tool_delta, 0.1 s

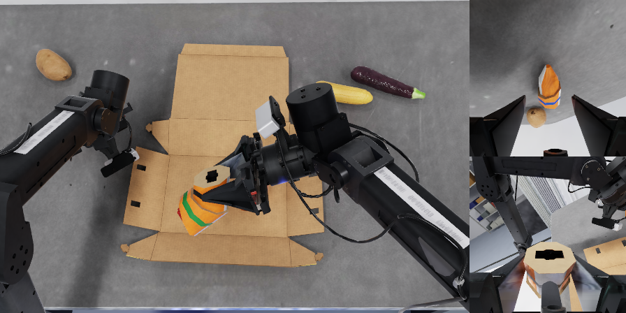R -42 591 256, -94 28 -18, -1 52 85, 50. L -312 779 462, -44 80 40, -78 -13 -61, 58. Camera 848, -1 89 46, 100 1 0

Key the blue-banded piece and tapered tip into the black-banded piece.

R500500500500500500458 L503503524503497497501
